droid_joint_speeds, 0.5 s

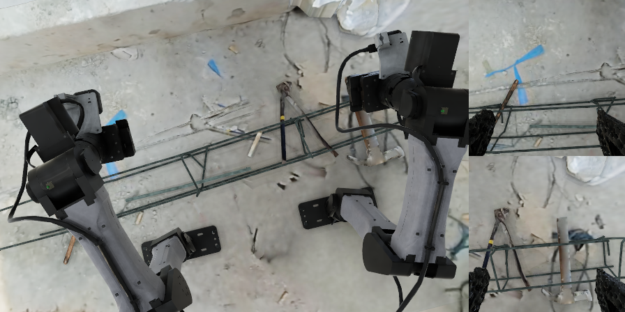R joints -17 73 91 -84 -5 -15, 251 -272 276, 41 -3 -91, -4 -100 2, 88. L joints 14 79 94 -83 6 15, 275 265 270, 38 0 -93, -4 -100 -2, 85. Camera 115 39 1004, 8 -2 -100, -24 -97 0

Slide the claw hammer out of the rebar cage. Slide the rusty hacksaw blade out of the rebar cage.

[-0.45, -0.28, -0.56, 0.10, -0.17, -0.47, 0.22, 0.17, 0.20, -0.21, 0.10, -0.02, 0.53, 0.30]
